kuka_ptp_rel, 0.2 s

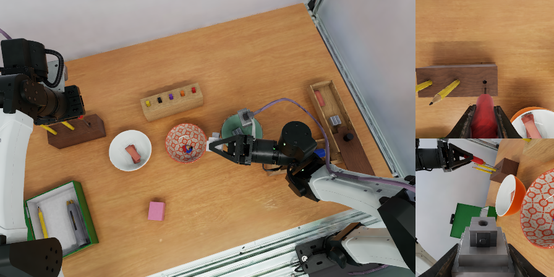R joints 19 92 27 54 -46 64, 317 -72 149, 42 90 -13, 22 -24 -94, 36. L joints -9 128 130 -72 -4 -7, 503 232 169, 34 1 -94, -3 -100 -2, 16. Camera 153 -3 759, 29 -9 -95, -29 -96 0

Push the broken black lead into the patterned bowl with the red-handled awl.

R: PTP_REL {A1 -1.51, A2 3.62, A3 -1.48, A4 9.08, A5 -3.83, A6 9.81}
R: GRIP(24.8)
L: PTP_REL {A1 -0.02, A2 0.14, A3 0.16, A4 -0.04, A5 -0.01, A6 -0.01}
L: GRIP(0.1)
